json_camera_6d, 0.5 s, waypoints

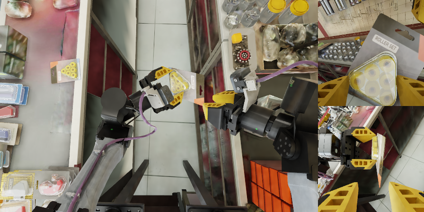R 132 -9 451, -70 -34 63, 71 -48 52, 38. L 44 -65 520, 87 -48 14, 46 88 14, 61. Camera 697, -4 -13 -99
{"right": {"position": [0.132, -0.009, 0.451], "rotation": [-0.121, -0.810, -0.573, 0.709, -0.475, 0.522], "gripper": 0.038}, "left": {"position": [0.044, -0.065, 0.520], "rotation": [0.192, 0.053, -0.980, 0.462, 0.876, 0.137], "gripper": 0.061}}

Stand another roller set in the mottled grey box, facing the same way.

{"right": {"position": [0.121, -0.034, 0.496], "rotation": [-0.123, -0.833, -0.539, 0.737, -0.441, 0.513], "gripper": 0.038}, "left": {"position": [0.044, -0.065, 0.520], "rotation": [0.192, 0.053, -0.980, 0.462, 0.876, 0.137], "gripper": 0.049}}
